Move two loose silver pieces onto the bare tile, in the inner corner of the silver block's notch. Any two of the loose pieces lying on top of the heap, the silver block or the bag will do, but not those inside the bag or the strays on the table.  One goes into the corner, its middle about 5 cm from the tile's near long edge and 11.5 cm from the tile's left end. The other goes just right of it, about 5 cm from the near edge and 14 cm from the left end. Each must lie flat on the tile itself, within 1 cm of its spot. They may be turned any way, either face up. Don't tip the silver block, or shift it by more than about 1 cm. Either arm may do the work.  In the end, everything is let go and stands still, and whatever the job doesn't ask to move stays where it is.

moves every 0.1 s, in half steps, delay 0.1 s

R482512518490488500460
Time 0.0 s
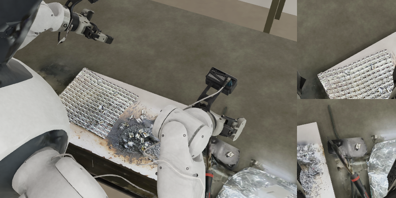C549 R549690400550558565579500439121e514692293 L466688485566560545557499418120e361696448

R463526537480474500460
R458528542478468499460e541468528
R460524540478468499460e545460529
R469522536476470497460
R469522536476470499460
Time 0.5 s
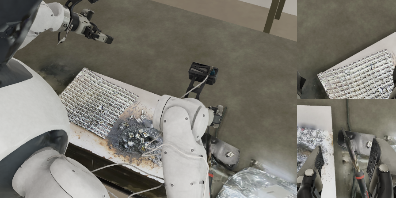C549 R539697409533571563592489463046e521687300 L466688485566560545557499418120e361696448

R465522537476470499473e534470549
R465520537476470499487e534462549
R472520533476468497500
R470520534478468499500
R468522534475470501500e522464556
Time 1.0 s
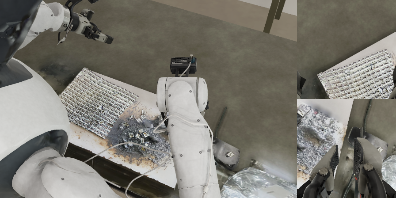C549 R531702417518582554598483492020e527682312 L466688485566560545557499418120e361696448

R468520534476470499500e528444556
R474518533476470497500
R472520533476470497500
R470524532476470499500
R473524531476470499500
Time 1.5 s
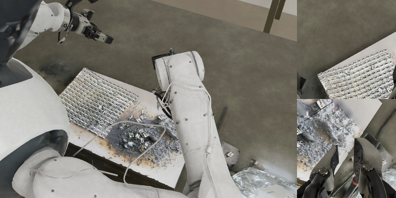C549 R522709425505593538596485523020e532672327 L466688485566560545557499418120e361696448

R475526531476470497500
R475528531476470497500
R473534529476470499500
R473536529476470499500
R478540526476472497500e474464572
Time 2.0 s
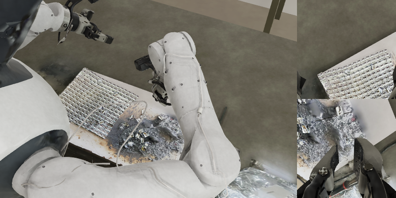C549 R514717432498599517585493553020e530662345 L466688485566560545557499418120e361696448

R483538519480476498500e474470562
R491532514484482498500
R496528509490488498500
R497524505492492498500
R498522502494494499500e492474519
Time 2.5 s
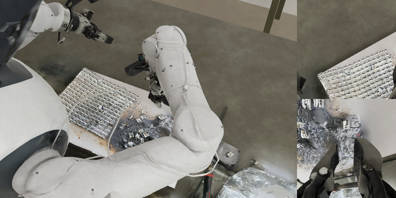C549 R511725436498600502573500568020e524657358 L466688485566560545557499418120e361696448

R496518501496496501500e495464515
R506512499497496497500
R504512501497496497500
R500514502496496499500
R500516500496496499500e490474516
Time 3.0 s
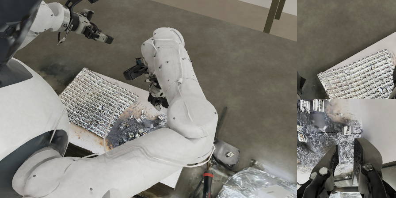C549 R510729437498600499570502571020e522653361 L466688485566560545557499418120e361696448

R500512498e493464515
R509500498
R504498501
R500500500
hold
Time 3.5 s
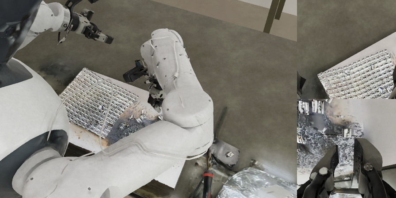C549 R510730437498600498570503572020e521649363 L466688485566560545557499418120e361696448

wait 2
R502516498
R503528497
R503532495
R503526497e494492507
R501514496e494482509
R505508497
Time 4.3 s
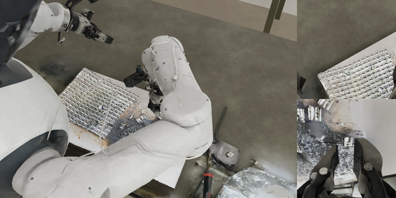C549 R510736436498600498570503571020e521650363 L466688485566560545557499418120e361696448

R502510500
R500514500
R500516500
R500516500e494496507
R498514498e494492507
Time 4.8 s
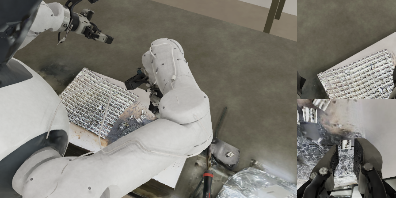C549 R510739436497600498570503571020e520650364 L466688485566560545557499418120e361696448

R502504498
hold
hold
hold
R500502500500500500487
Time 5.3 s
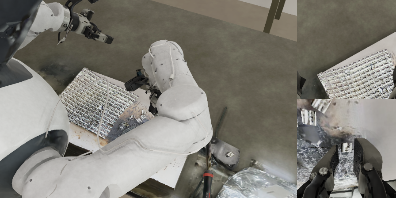C549 R510740436498600498570503572019e520649365 L466688485566560545557499418120e361696448

R500502500500500500487
R500500500500500500494
hold
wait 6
R482470498
R464440496500498500490
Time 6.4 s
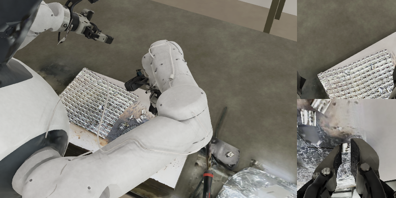C549 R509739435498600497570503571011e520648365 L466688485566560545557499418120e361696448

R445444498502494500490
R438466494502490500490
R430480490500488500490
R454486496500494500490e487472511
R452492495500494500490e485474513
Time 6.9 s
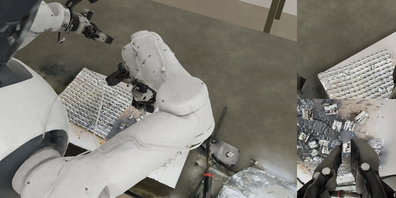C549 R496730434498600498566503575011e519642365 L466688485566560545557499418120e361696448

R446496492500492498490
R426500492500488500490
R450498495500492500490
R450498495500490500490
R440498495502490500490
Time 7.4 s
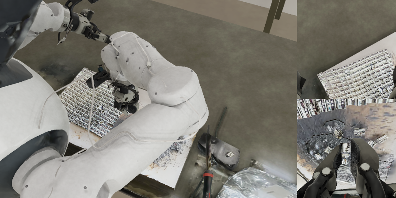C549 R483730432498600497561503579011e515639369 L466688485566560545557499418120e361696448

R424498491502488500490e472484522
R450498495500492500490e478482518
R454498494500492498490
R442498493500490498490
R425498489500486500490
